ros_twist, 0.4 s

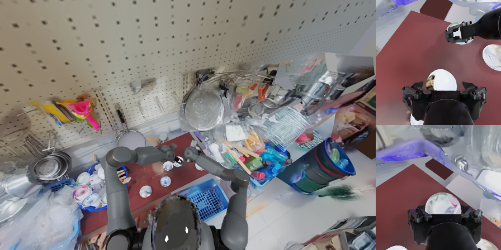R 691 -128 37, 59 -20 -78, -33 -94 -1, 88. L 601 17 34, 34 -30 -89, -64 -77 2, 101. Camera -86 -19 1245, 66 -3 -75, -3 -100 2

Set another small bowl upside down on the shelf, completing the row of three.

right_twist: {linear: {x: -0.094, y: 0.039, z: 0.207}, angular: {x: 0.53, y: -0.64, z: 0.58}}
right_gripper: {position: 0.072}
left_twist: {linear: {x: -0.047, y: 0.036, z: 0.208}, angular: {x: -0.93, y: 0.33, z: 0.17}}
left_gripper: {position: 0.102}
